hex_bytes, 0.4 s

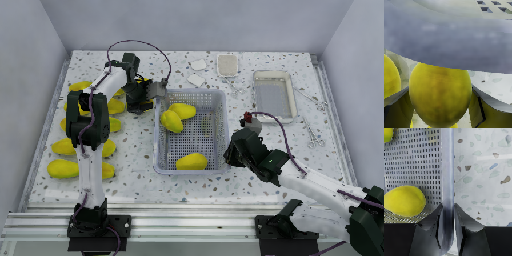R 129 865 380, -26 71 66, 94 33 1, 14. L -203 930 621, 32 94 12, 6 11 -99, 64. Camera 962, 0 87 49, 100 0 0

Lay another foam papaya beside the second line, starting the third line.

800800800800800800FFF8047FD7FA7FF80680994C
